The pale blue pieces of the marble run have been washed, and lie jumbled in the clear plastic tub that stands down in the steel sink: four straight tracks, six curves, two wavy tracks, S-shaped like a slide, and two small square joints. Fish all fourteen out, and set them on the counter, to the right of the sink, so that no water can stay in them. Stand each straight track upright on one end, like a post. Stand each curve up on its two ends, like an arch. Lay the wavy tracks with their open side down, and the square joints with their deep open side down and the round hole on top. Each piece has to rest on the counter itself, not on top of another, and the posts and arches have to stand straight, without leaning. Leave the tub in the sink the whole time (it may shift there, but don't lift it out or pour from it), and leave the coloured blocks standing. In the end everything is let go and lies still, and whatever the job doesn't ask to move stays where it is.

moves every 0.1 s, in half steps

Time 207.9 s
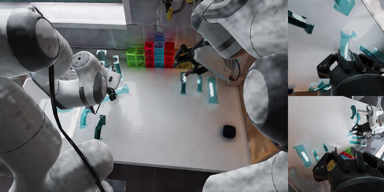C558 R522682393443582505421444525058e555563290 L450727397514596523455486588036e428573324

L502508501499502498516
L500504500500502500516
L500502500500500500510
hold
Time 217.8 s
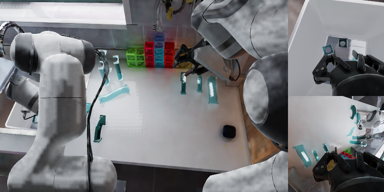C558 R522682393443582505421444525058e555563290 L348765390451587496493500600069e429618360

L442552508
L454558513
L467558515
L473554516501506502500
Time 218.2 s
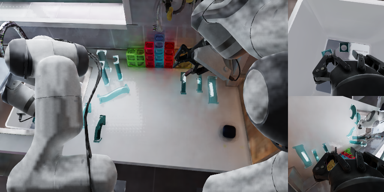C558 R522682393443582505421444525058e555563290 L343770390451587496493501600069e424622360

L477550515501506502500
L479546514
L479542512
L480542512
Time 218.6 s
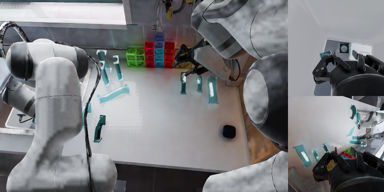C558 R522682393443582505421444525058e555563290 L341773390451587496494501600069e423626361

L480540512
L480542512
L484536511
L486532510
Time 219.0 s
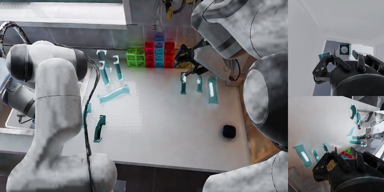C558 R522682393443582505421444525058e555563290 L339775390451587496494501600069e421628361

L491528511
L493526510
L493524510
L493524510
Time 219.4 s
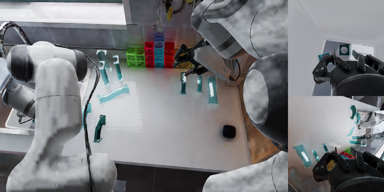C558 R522682393443582505421444525058e555563290 L339776390450587496494501600069e421629361

L494524508502502501460
L496518507502502499460
L497510505502502499460
L497502503502502499460
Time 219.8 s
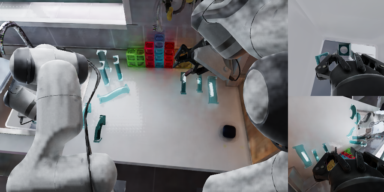C558 R522682393443582505421444525058e555563290 L338779391450587497495501600048e421632361

L499496502502500499460
L499496498500500500460
L499498498500500500460
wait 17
R474508491494506508509 L506476500
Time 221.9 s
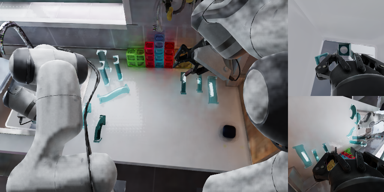C558 R522682393443582505422443526059e555563290 L338779391451587498495500600048e421632361

R451518481488510518510 L510456499
R436524472484514523507 L522428496500498500490
R435530466482514524500 L535406492498496499490
R441528469483512521500 L543398490497494497490
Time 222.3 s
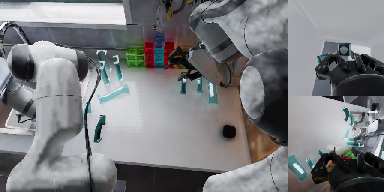C558 R513685391434575504431437535067e555564293 L339772392450587499495499600048e422626360

R444526470483510519500 L561400481494488493490
R446522470483510519500 L572406469490482493490
R446522470483510519500 L585412464489478491490
R460518476487508514500 L572432469489482491490
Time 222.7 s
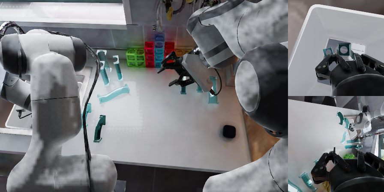C558 R505687387426568501439433544067e554565297 L347761390453588494488500599048e425613357

R457520473483508515500 L576434468489480491490
R450522470480510518500 L578434466489476491490
R450522470480510518500 L574438467489478491490
R448524469480508518500 L579432470489476489490
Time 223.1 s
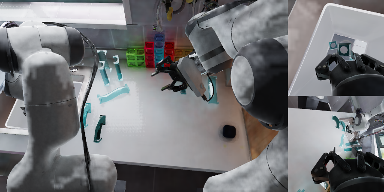C558 R498690385420560499448432551067e554566301 L356755387458590486479505598048e427602352

R448524469478508519500 L581424471487474485490
R446524470476508519500 L586418472487470483490
R462520475483506513500 L564432478492478486490
R460522476481506514500 L561428479491478484490
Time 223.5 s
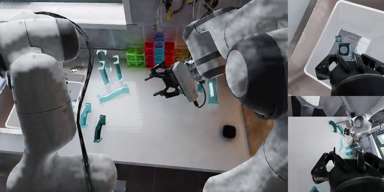C558 R491693381415552496456433559067e553568305 L367747385465591478467510594048e427593346

R454520476477508515500 L562424476488474480490
R449520475476508517500 L568422477488472479490
R444524472470508519500 L572414482487470475490
R442526473466506520500 L575408485486468473490
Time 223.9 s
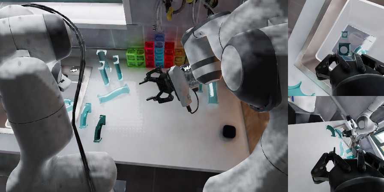C558 R484695377410543494464435567067e552571310 L376739382479593469456519588048e426586339

R448524477469506517500 L565416488487472477490
R451522482469506517500 L560414493487472475490
R454520484467504515500 L561412495484470473490
R463516487470504512500 L549424499485476477490
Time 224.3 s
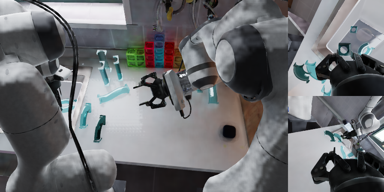C558 R477698374406533491472440575067e552575317 L386729380496592462447531579048e426580333

R468516488470502511500 L551422502483474476490
R470514488470502511500 L557418503482472472490
R474510491474502509500 L547430504483476476490
R477510492469500509500 L551428504482474474490
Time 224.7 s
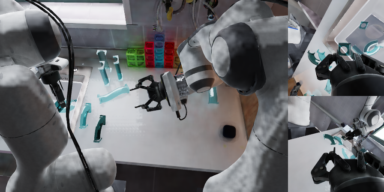C558 R473699373404526488475447581067e552579322 L394720380513589455442543569048e425579331

R481510491463500510500 L559424502480472472490
R485508492467500509500 L549436503483478478490
R487510491461500511500 L555436503481476476490
R491512490454502513500 L565434501478472473490
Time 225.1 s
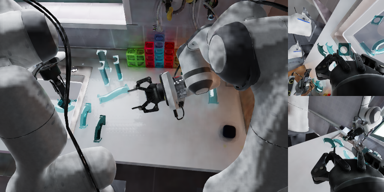C558 R471700372403518485479457588067e552582327 L402713379530582451442556559048e423579330

R494510493461500511500 L552444502481478478490
R497512497460506511500 L556448501480476479490
R498512499454512513500 L566450500476474475490
R499512502452520515500 L582454496473470470490e490516517
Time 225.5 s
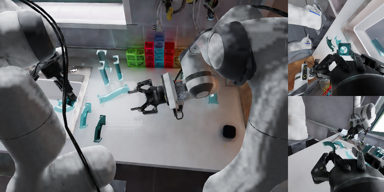C558 R470701372401509487485471595067e553587331 L412706378546573450445568548048e422579330

R502512506452526520500 L588460494472470468490e489520522
R503510503464520514500 L589472492472472468490
R503506495475512507500 L589480490472472468490
R502502491482504503500 L590488487472474468490
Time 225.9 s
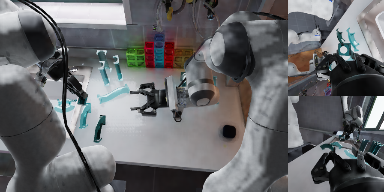C558 R471703373400500496496483598067e556592335 L426703377565559451452581534048e421581332

R499496490487502499500 L593492482474476468490
R497494490487500499500 L592494480475478470490
R499494490489500499500 L594492480475480470490
R501496489491500498500 L584490483477482471490
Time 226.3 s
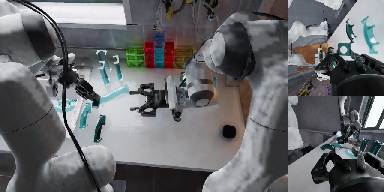C558 R470703373400499496496486599067e556592336 L440704374578543455463590522048e420584335

R502496491493500498500 L577488485478486475490
R503496495 L549486490483490482490
R503496497 L540484493486494485490
R502496499 L536482496486494487490
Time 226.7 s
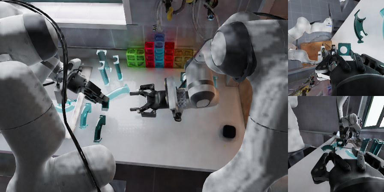C558 R470703372400499496496489599067e556591335 L449705372584533457471594516048e419586337

L527480499489496491490
L527482499490498494490
L525482499491498496490
R500506500 L519482501491500496490
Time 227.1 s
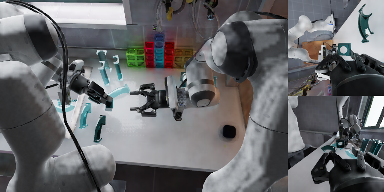C558 R471702372400500496496489599067e556591335 L453705372585530458473595514048e419586337

R500506500 L519484501491500498490
R500506500 L519484501492500500490
R500506500 L515486502492500500490
R498506501 L517486501492500500490
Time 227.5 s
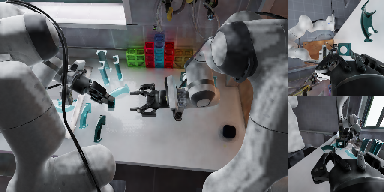C558 R471702372400500496496489599067e556591335 L455704372586529458474596514048e420586337

R498504501 L519486503492500502490
L521488502492500502490
L524488504492500502490
L519490503493500504490
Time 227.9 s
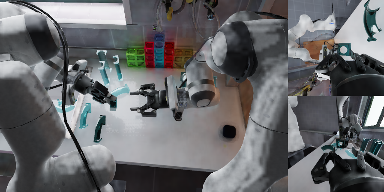C558 R471702372400500496496489599067e556591335 L457704372586528457476596513048e420586338

L513490503493500504490
L507490502493500504490
L505492503493500504490
L505492503493500504490
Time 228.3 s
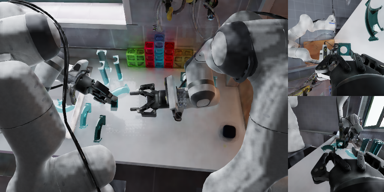C558 R471702372400500496496489599067e556591335 L458704372586528457476596513048e420586338

L505492503493500504490
L505492503495500504490
L503492503
L501492504
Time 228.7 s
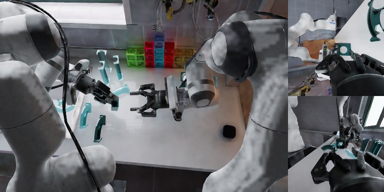C558 R471702372400500496496489599067e556591335 L459703372586527457474596510048e421586338

L499494502
L497494503
L498496501
hold
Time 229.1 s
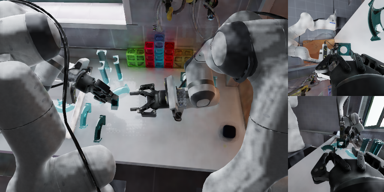C558 R470702372400500496496489599067e556591335 L459703373586528457474596510048e421585337

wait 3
R482498497502502501500
R464496491505504503500
R454496490505504503500
R451496489
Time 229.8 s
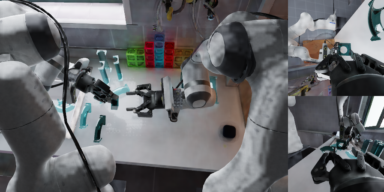C558 R466702372400499497497488599067e554591335 L459702373586528457474596510048e421585337

R458498491
R467498495
R475500499
R480500502
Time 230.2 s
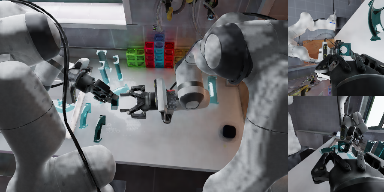C558 R460702371400499497497488599067e552591335 L459702373586528457474596510048e421585337

R482500503
R482500503
R482500503
R482502501
